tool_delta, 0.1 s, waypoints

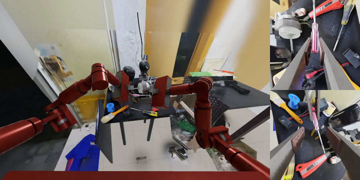R 57 372 432, -62 58 53, 24 -50 83, 46. L -13 398 461, 45 80 41, 0 46 -89, 14. Base. Head 0 37. Camera 513, 0 61 79, 100 0 0

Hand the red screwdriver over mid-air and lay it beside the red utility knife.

R500501500500500500501 L502495496500502509486 B500500500 E500498
